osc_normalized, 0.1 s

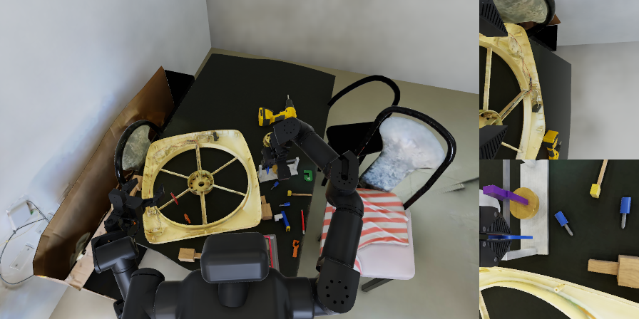R 595 -160 125, 29 5 -96, -18 98 0, 5. L 481 329 220, 92 -28 -27, -29 -96 2, 108. Camera -105 -22 1185, 57 -1 -82, -4 -100 -2

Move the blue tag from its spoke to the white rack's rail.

[0.016, 0.002, 0.000, 0.000, 0.000, 0.000, 1.00, 0.000, 0.000, 0.000, 0.000, 0.000, 0.000, -1.00]
